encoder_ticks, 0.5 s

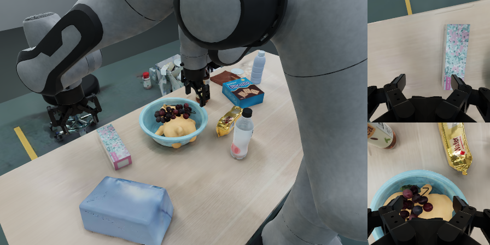R joints 23 27 17 -104 -19 127 101, 514 126 150, 5 -12 -99, -99 9 -7, 85. L joints 27 29 -4 -98 2 127 -15, 613 522 162, 0 -1 -100, -12 -99 1, 79. Camera -19 624 639, 59 -49 -64, -64 -77 0
2309,2355,2245,863,1832,3489,3195,85,2359,2379,2005,936,2071,3488,1874,79

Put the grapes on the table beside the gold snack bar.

2443,2587,2190,1286,1805,3250,3347,85,2359,2379,2005,936,2071,3488,1874,79
